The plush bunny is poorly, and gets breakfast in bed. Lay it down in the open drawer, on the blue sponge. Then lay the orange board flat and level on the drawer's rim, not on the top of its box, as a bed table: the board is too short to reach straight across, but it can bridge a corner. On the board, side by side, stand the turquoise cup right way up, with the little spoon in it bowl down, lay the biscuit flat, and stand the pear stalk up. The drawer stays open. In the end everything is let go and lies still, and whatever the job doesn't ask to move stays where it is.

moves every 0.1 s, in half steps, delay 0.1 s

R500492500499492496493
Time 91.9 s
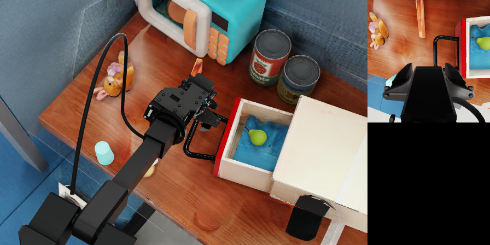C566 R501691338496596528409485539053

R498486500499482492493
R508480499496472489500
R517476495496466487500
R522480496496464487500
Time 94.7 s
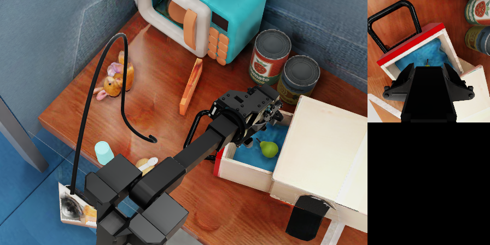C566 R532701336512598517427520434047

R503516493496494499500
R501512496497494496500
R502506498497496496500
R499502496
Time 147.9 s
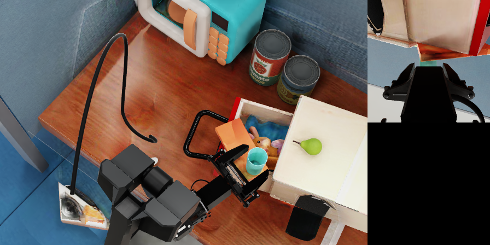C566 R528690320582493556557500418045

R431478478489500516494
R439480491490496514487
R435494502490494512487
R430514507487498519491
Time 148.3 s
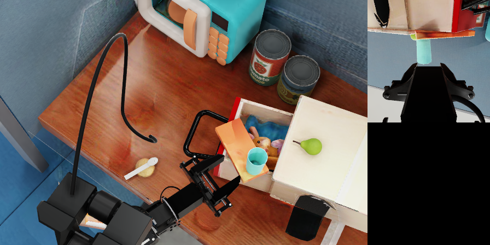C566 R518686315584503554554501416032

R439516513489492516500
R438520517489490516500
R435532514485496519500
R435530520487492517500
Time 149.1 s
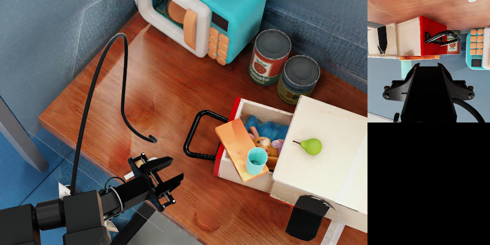C566 R494699320579536550553501415026

R458528514490494512500
R451544511487500519500
R444548514485498519500
R459532509488496512500
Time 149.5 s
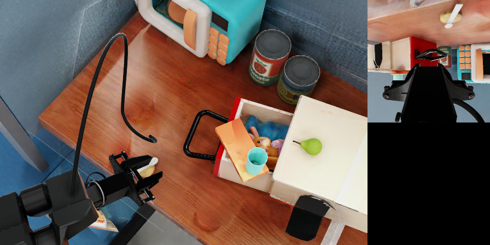C566 R486705322575545548554501416026

R469530508491496508500
R475534507493498507500
R476536504493500507500
R482528501493502507500
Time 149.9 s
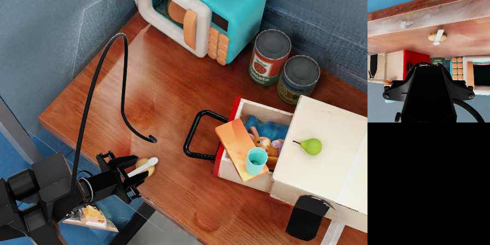C566 R481711325571552547555500417026

R484522501495500507500
R488518500497500507500
R490518500495500505500
R490516500497500505500
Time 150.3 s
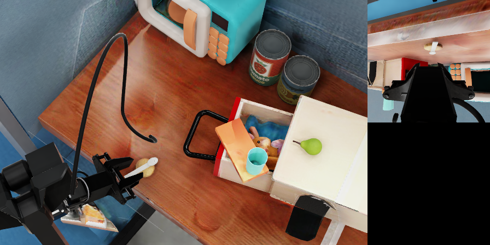C566 R478715325570555546555500417026

R488516500
R490516500497500505500
R492512499497500505500
R496506499
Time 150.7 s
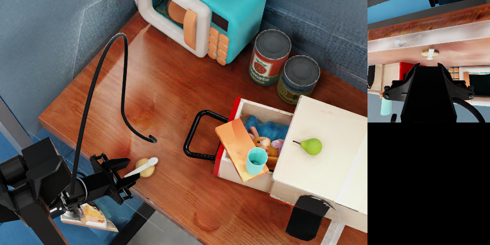C566 R477718326568557545555500417026

R496504499
R497502496
R497502496
R497504496
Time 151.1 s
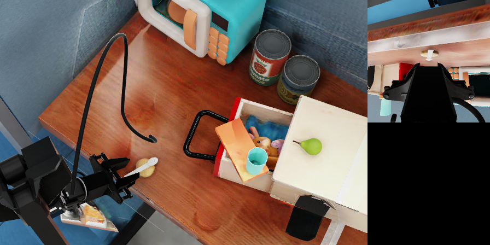C566 R476718326568557545555500417026

hold
hold
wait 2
R500514502
R502530502
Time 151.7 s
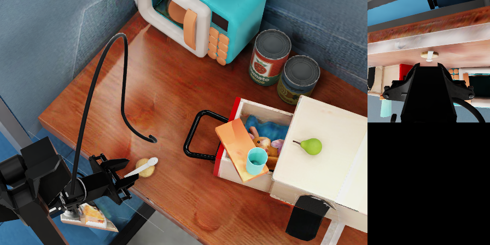C566 R476719325568558544554501416026

R502530502
R500524502
R500512502498498498494
R500504502498498498494
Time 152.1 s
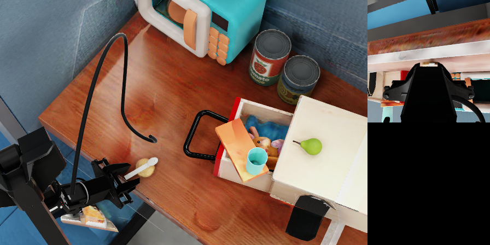C566 R476724325568558544554500416024

R501500504500500500487
R501500504500500500488
R500500502500498500491
R500500502500498498494
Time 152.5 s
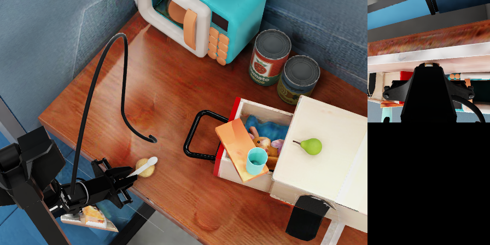C566 R476724325568558544554500416009

R500500502500498500494
R500500500500500500495
R500500500500500498495
R500500500500500500504
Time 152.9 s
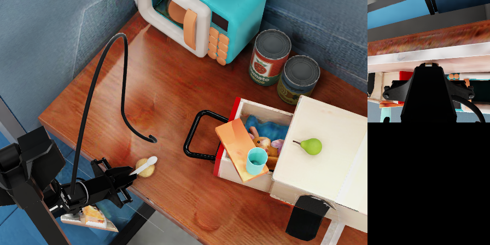C566 R476724326568558545555500416008

R502482498
R503464495
R504432497500502500500
R505408495
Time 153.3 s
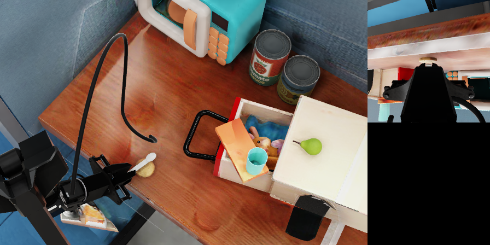C566 R476717326568558544556497417008

R502436498507502503500
R502476498507504503500
R507496493
R505500493
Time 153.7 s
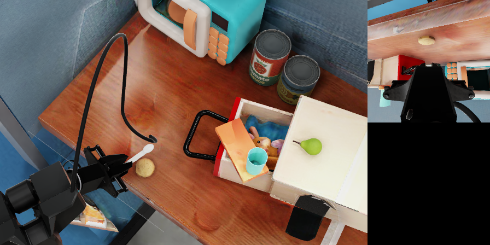C566 R475710326567559545555501417008

R505500493
R505498495
R503498495
hold
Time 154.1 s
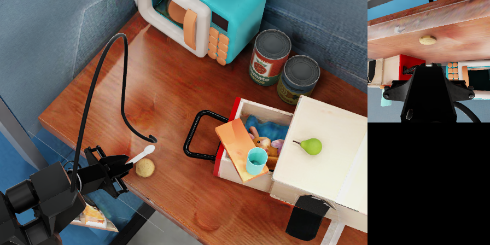C566 R476710326568559544555500416008

hold
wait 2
R508482499497504517500
R512464498496508531500
R525454502501514540500
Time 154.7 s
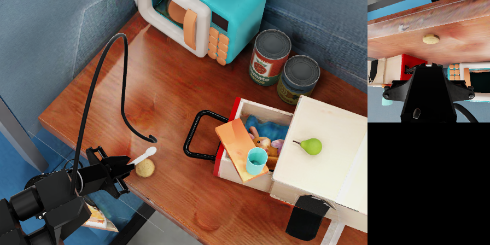C566 R477707325563566540553501415008

R531454503501514540500
R537454501503516538500
R539456503502518536500
R540458505504516534500
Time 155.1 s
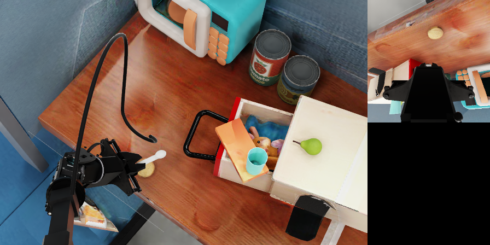C566 R482700322546584530545508411008

R542460505504516532500
R543462502502518532500
R545462504502518532500
R549462501500518533500
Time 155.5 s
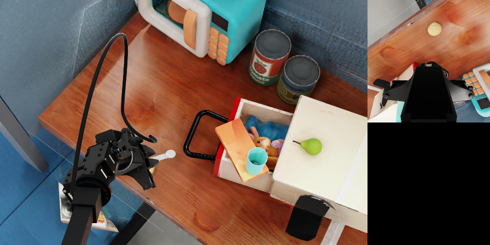C566 R487695322528592527537515408008

R550464497498520535500
R555462498500520535500
R557464498498520533500
R556468496496520533500
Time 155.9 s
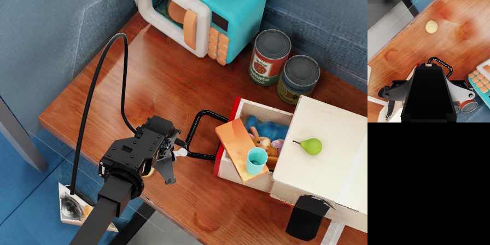C566 R494688322505597523524521405008

R556470496494518534500
R556472496494518536500
R556472496494516536500
R556474496494516534500
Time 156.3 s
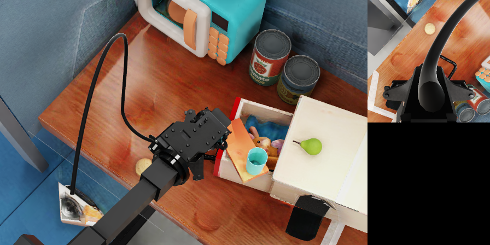C566 R503681320477596518508521402008

R556474496494516534500
R556476496494518534500
R558476496494518534500
R556478496494516536500
